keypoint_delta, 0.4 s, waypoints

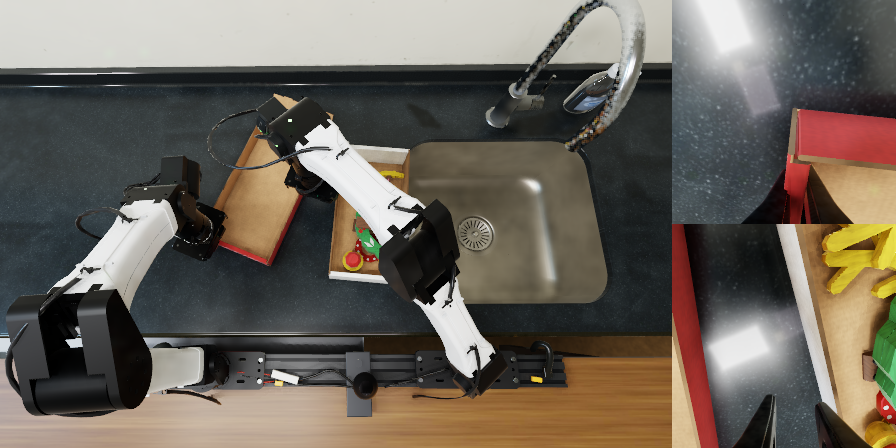R -35 699 257, 10 99 -3, 94 -11 -33, 22. L -265 749 169, 1 100 0, 38 0 93, 8. Camera 780, -1 96 26, 100 1 0

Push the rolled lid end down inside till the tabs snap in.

R499472489477497512487504511 L443498512503500491502501510
